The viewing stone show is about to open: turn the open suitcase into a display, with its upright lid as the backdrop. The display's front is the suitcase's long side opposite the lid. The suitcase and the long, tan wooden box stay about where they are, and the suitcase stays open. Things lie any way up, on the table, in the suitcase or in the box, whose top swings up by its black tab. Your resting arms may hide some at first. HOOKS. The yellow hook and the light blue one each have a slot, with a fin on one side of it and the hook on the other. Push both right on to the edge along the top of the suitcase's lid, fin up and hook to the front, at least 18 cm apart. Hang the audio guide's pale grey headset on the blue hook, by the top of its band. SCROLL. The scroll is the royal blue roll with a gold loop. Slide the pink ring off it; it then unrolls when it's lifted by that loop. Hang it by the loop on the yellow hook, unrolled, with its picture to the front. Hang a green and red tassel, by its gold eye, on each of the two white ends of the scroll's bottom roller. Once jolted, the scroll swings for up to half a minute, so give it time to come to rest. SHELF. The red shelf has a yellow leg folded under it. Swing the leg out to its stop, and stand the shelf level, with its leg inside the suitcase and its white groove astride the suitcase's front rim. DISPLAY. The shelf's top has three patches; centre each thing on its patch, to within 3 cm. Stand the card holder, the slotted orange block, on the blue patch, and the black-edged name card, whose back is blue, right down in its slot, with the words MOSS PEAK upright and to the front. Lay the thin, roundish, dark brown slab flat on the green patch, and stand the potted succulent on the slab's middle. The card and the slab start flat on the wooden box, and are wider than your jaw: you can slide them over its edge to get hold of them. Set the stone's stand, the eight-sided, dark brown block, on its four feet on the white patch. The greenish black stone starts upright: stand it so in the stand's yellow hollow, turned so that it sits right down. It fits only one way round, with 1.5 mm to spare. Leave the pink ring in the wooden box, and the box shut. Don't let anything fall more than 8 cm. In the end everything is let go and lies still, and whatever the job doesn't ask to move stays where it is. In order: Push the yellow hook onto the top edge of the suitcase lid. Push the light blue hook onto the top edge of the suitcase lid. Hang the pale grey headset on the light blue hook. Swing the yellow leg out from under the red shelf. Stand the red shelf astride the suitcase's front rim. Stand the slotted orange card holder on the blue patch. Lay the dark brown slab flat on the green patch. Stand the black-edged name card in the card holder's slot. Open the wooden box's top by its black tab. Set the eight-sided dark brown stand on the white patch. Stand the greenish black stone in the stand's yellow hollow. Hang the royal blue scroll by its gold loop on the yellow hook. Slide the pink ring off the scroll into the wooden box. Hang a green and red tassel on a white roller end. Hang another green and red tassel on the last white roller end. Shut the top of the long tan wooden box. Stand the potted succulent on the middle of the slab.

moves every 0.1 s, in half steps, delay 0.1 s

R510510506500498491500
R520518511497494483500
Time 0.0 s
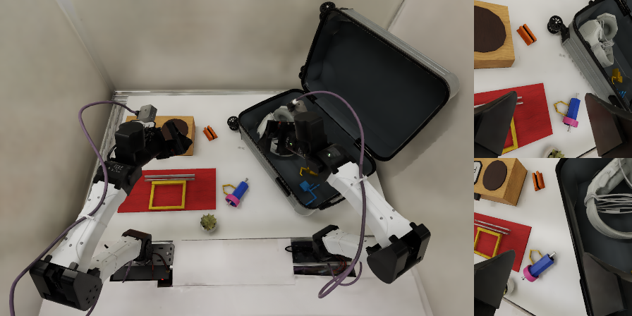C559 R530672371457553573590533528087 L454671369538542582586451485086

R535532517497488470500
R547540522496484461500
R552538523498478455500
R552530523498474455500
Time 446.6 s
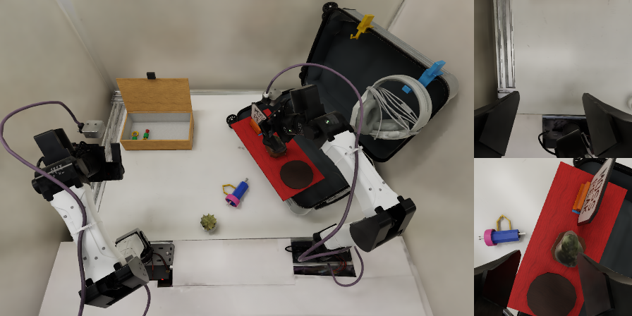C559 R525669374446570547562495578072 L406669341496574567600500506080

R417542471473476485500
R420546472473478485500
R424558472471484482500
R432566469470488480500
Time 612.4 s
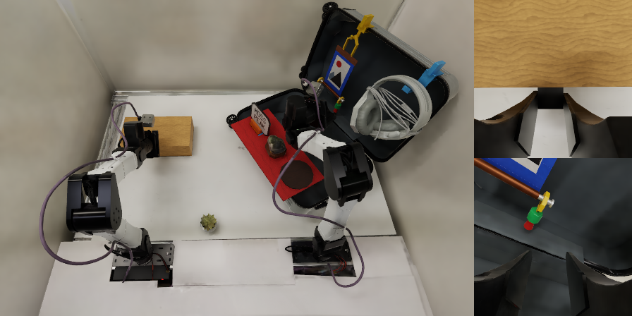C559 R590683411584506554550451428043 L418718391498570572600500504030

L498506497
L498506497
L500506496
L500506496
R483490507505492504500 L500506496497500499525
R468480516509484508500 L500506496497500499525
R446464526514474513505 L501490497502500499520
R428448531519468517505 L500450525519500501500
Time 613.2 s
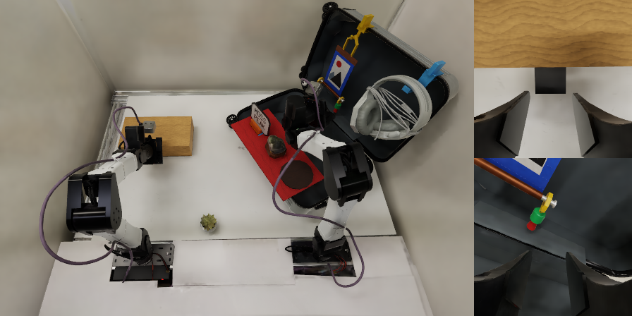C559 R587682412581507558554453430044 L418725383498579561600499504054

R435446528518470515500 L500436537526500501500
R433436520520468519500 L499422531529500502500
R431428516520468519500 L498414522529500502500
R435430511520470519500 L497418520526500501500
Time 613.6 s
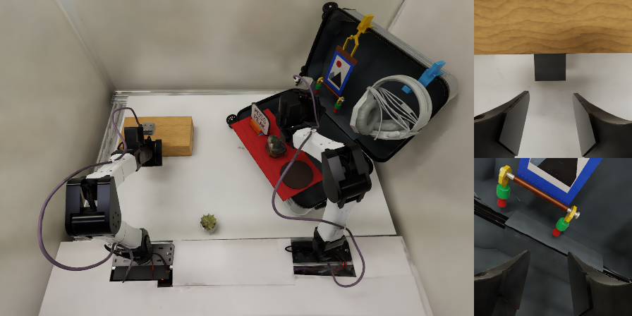C559 R577678417572508569566461436048 L418721380498579562600499504054

R417422508519464521507 L491406505522502499500
R402420502517460522507 L484396493520502498500
R398424494513458523508 L478384485519502496500
R398426486510458522500 L478370489520504495500
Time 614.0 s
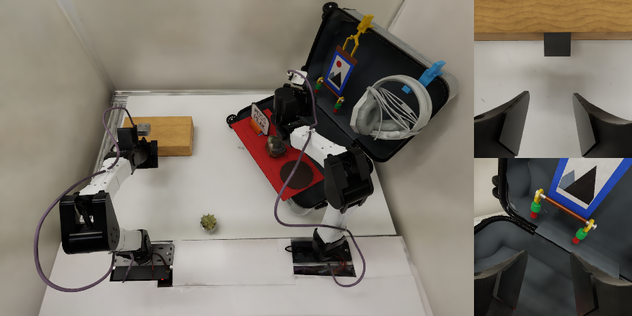C559 R563669419558508581580471447055 L415714372497580560600499505054

R410436482506462519500 L481370495520506495500
R415448475502464515500 L483378491519508496500
R413454471498464513500 L485388481516508496500
R411460465495464512500 L484390479517508497500
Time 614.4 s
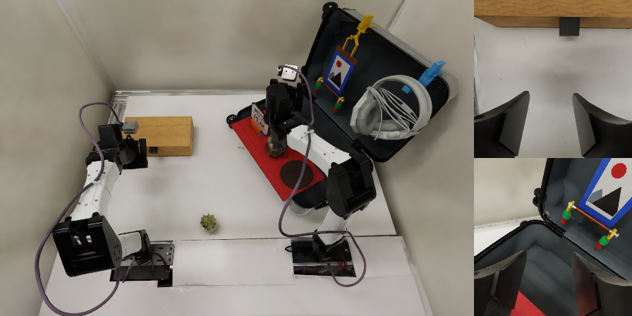C559 R549663417541511590590477462057 L411702365499580560600497506054

R413462460494464510507 L484388477518506499500
R417466455491464508507 L486388476519508501500
R422472452490466506505 L488392475519508501500
R428478449488466502500 L488394470520506503500
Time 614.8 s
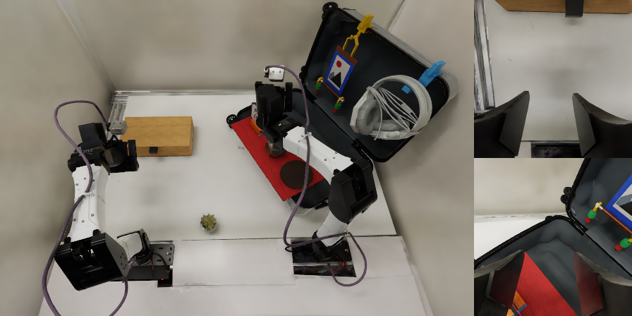C559 R535661413525517595595478479063 L408691356500581558600495507054

R431486447487468501500 L490396466521506504500
R437490446486468499500 L492398465523506508500
R439492445485470497507 L494396465524506510500
R443494445484470495507 L494398465523504512500
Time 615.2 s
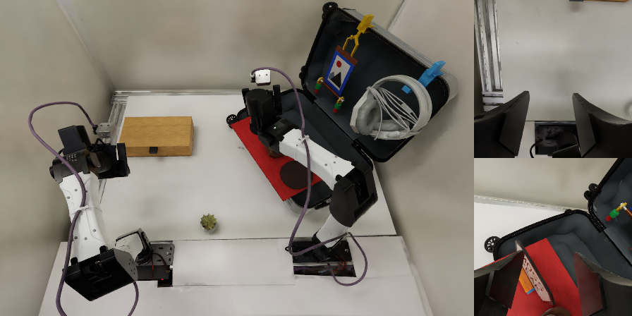C559 R524663407510525596596474496065 L406682345499581558600495508054

R447496443484472495505 L494400465523504512500
R446502437483470494500 L496420484522506511500
R444508430481468490500 L497440506521508509500
R457504440484472493500 L498456524520510507500
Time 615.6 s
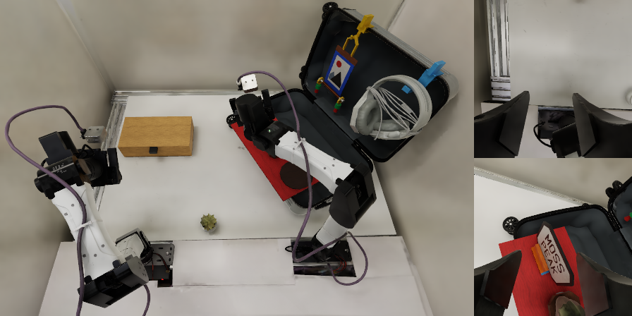C559 R514667399498534594594469513070 L406674336496581559600497510054

R458506439482472492507 L495458535520508507500
R461508435481472490507 L490456540523506508500
R467504443484476493505 L487454542524504510500
R464512436482472492500 L488458539524504510500
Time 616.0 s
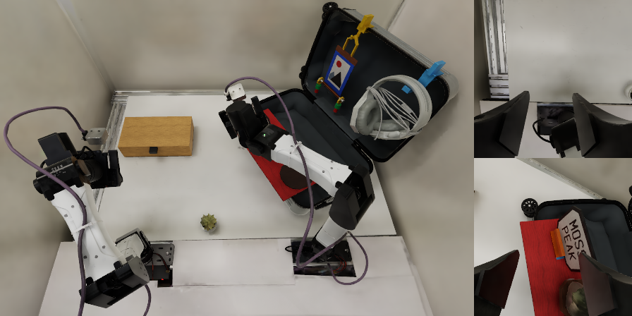C559 R507671391488544589589466529076 L407673336498581559600497508054

R463522431480472489500 L487466535521502509500
R470518439482474489500 L489476529516502507500
R466520432480472489507 L491484521512502505500
R467526429479472487507 L494490515507500505500
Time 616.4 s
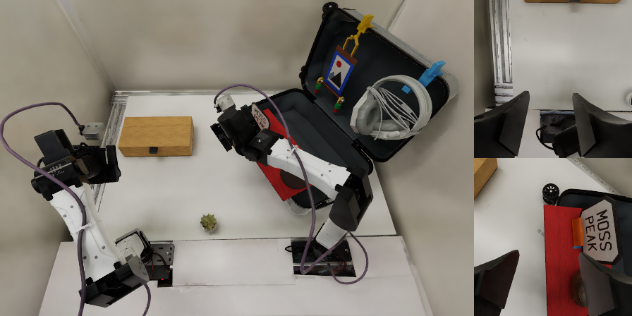C559 R501676383480553582583464543078 L406669340497576565600499506054

R472522438480474489505 L497496506
R471532432479472487500
R471540429475472484500 L498502497
R474538434478474485500 L497504495
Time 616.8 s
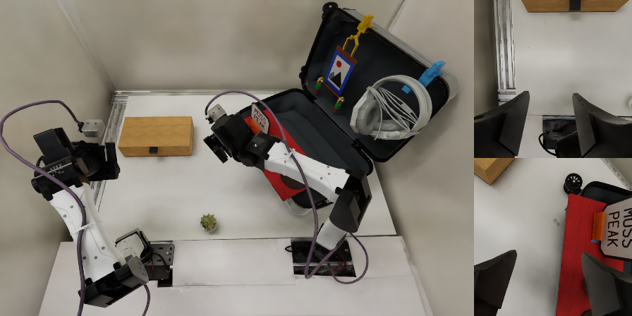C559 R496680374473562574575465556083 L406668341496574567600500505054

R472544426475472484500 L497504495
R475546422474472483500 L497504495
R478540429477474483500 L497504495
R478542425475474484500 L498504497
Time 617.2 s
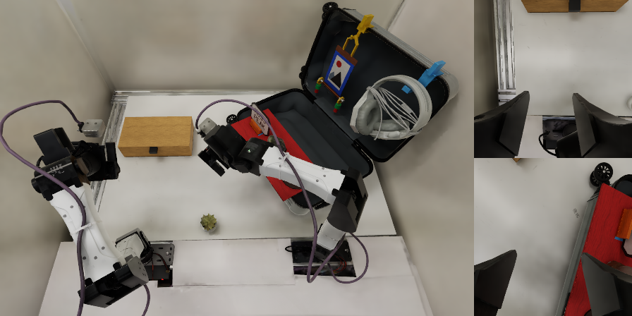C559 R491686363469572562564467569083 L406668341496574567600500505054

R481544421475474484500 L500504496
R484540424476476486500 L500504496
R483540418473474485500 L501504497
R486540414472474484500 L502504496
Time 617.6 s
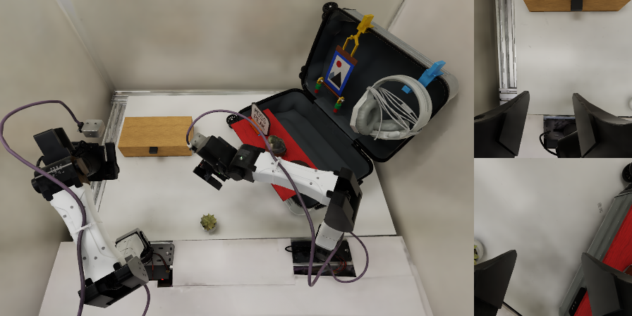C559 R488692353467580550553472580083 L405668341495574567600501506054

R490536421473476485500 L502504499
R491538415472476484500 L502504499
R495540411470476483500 L502504499
R496536415472478484500 L502504499
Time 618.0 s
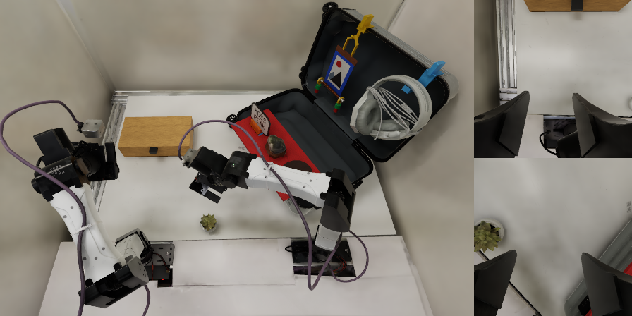C559 R485698342467587536542479588083 L405668341495574567600501506054

R497536410471476484500 L502504499
R500536406470476483500 L502504499
R503532411471478484500 L502504499
R502538409471480484500 L502504499
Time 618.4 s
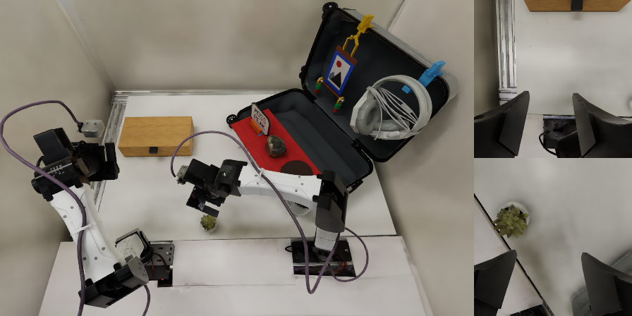C559 R483703329470593521530488595083 L405668341495574567600501506054

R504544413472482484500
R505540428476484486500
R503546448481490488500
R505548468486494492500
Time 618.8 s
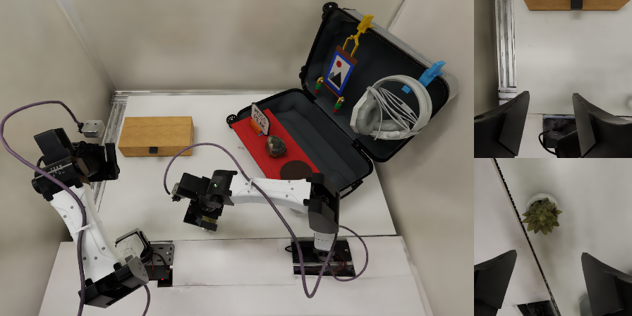C559 R481708319473596509521496598083 L405669341495575566600501506054

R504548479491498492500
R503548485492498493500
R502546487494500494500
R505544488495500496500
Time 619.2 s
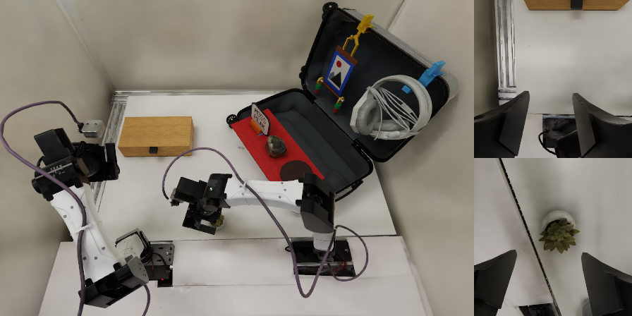C559 R480713318475596507520498598083 L405669341495575566600500506054

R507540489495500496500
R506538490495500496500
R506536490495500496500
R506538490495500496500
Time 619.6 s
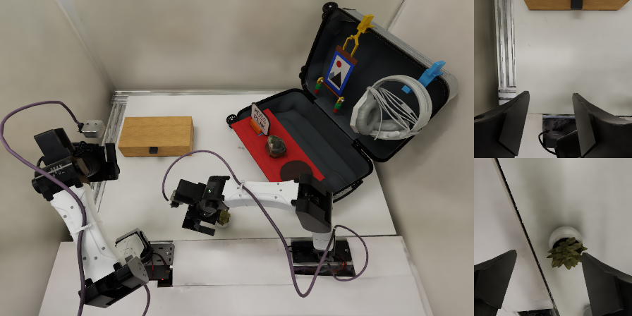C559 R479716319474596507520498598083 L405669341495575566600500506054

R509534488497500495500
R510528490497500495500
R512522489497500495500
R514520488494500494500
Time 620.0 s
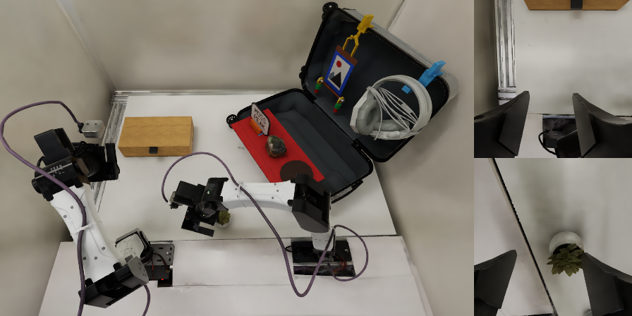C559 R478718318474596507520498598083 L405669341495575566600500506054

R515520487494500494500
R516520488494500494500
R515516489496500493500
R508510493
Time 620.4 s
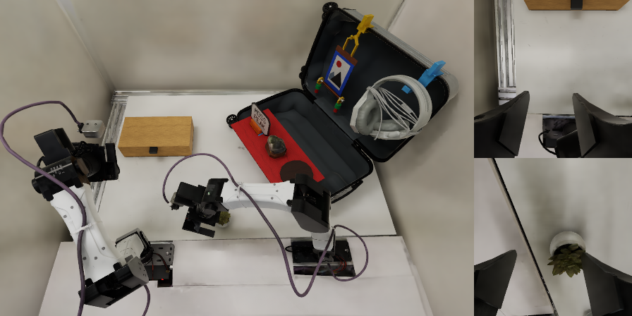C559 R480720318476597506520499598083 L405669341495575566600500506054

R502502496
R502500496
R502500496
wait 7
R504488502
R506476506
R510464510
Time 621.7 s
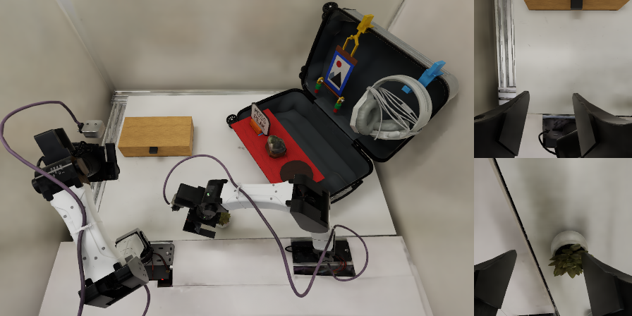C559 R480720317477597505520499598083 L405669341495575566600500506054

R512454514
R525456525
R537458532504502507500
R535460533505502509500
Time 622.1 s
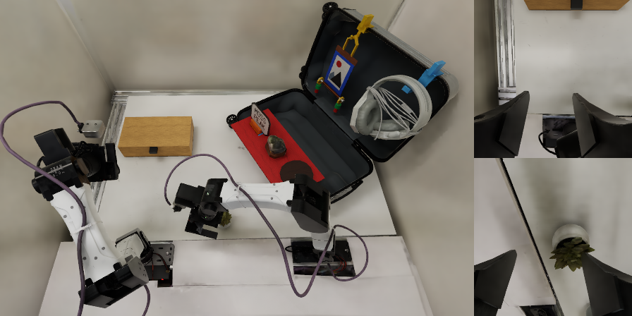C559 R483719316481598503520501598083 L405669341495575566600500506054

R540466537506500510500
R533472534508498509500
R530480533507496508500
R521480534508498509500
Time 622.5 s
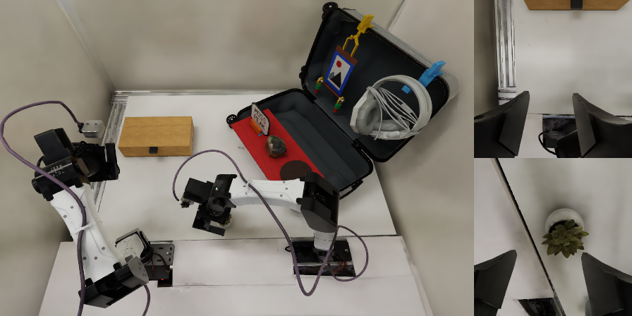C559 R490718318482598503521501598083 L405669341495575566600500506054

R513478532507498512500
R508482530508498514500
R500484528509496516500
R495490528509496516500
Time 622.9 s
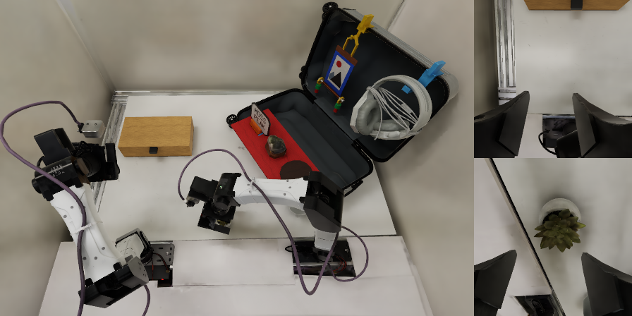C559 R493719319483599502521502598083 L405669341495575566600500506054

R493492529509496516500
R492486530509498516500
R491480528509498516500
R488474527509498516500
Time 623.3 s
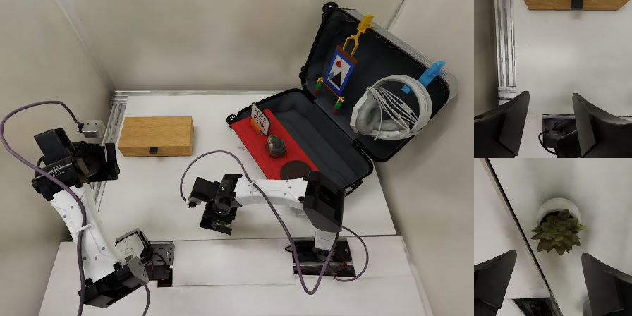C559 R494721320483598502521502598083 L405669341495575566600500506054

R490474527510498513500
R491474526510498513500
R491474526510498513500
R492476523509500511500
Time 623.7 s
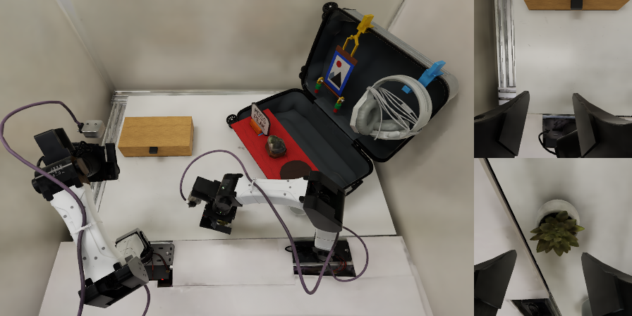C559 R493720321480598503520502598083 L405669341495575566600500506054

R494484517507500508500
R498496508
R500504504
R501506502
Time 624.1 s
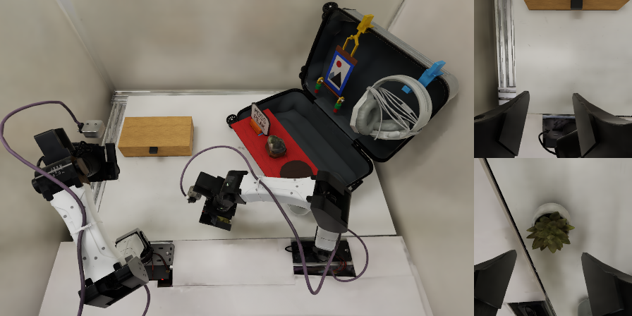C559 R492717322476597505520500598083 L405669341495575566600500506054

R503506501
R502506499
R502506499
R502504499
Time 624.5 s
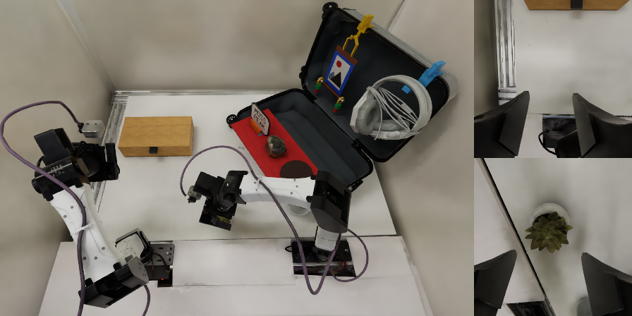C559 R492718323476597505520499598083 L405669341495575566600500506054

R501504497
R501504497
R501504497
R501504497
R501504497
R501504497
R502504499
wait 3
R500512496
R497520495498498501500
R494530494
R490536499
